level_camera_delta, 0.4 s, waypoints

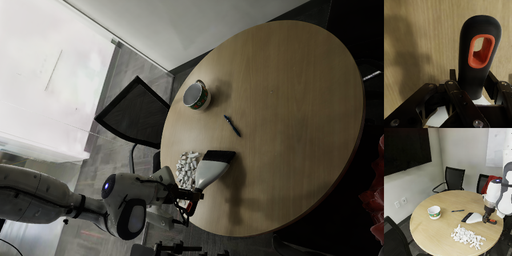R -596 670 217, 7 99 9, -95 4 31, 39. Camera 757, -59 64 48, 73 68 0

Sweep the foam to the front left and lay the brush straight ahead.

R506561517497502496461
